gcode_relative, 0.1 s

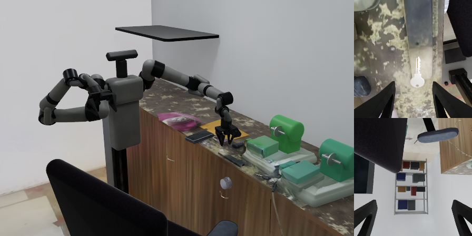R 318 -255 308, 79 -1 -61, 1 100 -1, 89. L 525 314 63, 1 1 -100, -25 -97 -1, 45. Base. Camera 1631 -918 801, -73 59 -34, 63 77 0

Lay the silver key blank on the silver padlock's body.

T2 G91 G1 X-6.6 Y0.5 Z-17.4 A0.5 B1.3 C-0.3 S45.7
